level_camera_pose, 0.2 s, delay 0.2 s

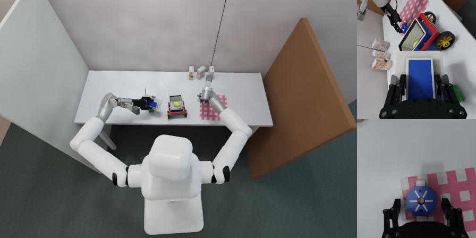R 210 1205 821, 10 86 49, 98 0 -21, 72. L -178 1105 694, 88 43 21, -24 78 -58, 48. Camera 1245, 1 89 46, 100 -1 0
R553801455510586549598500479072 L455776424588543521476578442048

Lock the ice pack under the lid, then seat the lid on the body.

R553806456510587549598500479072 L455776424588543521476578442004
